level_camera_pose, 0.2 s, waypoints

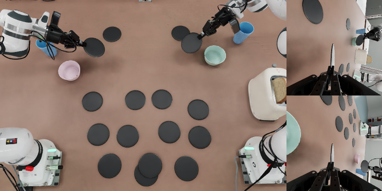R 285 887 669, -73 53 -43, -48 -85 -23, 5. L -315 864 610, 85 52 -3, 52 -85 1, 4. Camera 1032, -1 93 36, 100 2 0
R571722417427553457452415477005 L421716403585552497552415501004

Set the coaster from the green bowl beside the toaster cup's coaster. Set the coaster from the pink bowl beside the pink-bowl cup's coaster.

R564730420432556452451417472000 L432723410584554498554416502000
